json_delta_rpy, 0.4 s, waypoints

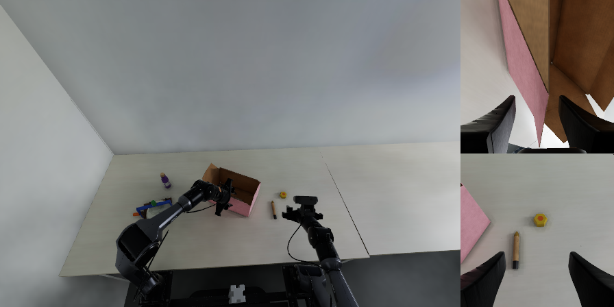R 249 -316 190, 71 -4 -70, -7 -100 -1, 69. L 305 -24 194, 25 -49 -84, 81 -37 46, 47. Camera -76 10 987, 64 -4 -77, -4 -100 2

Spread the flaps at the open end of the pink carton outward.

{"right": {"position": {"x": 0.3, "y": 0.4, "z": 0.4}, "rotation": {"roll": 0.0, "pitch": 0.1, "yaw": 0.1}, "grip": 0.70}, "left": {"position": {"x": -1.3, "y": -4.1, "z": -4.9}, "rotation": {"roll": -0.2, "pitch": 0.2, "yaw": -0.5}, "grip": 0.46}}
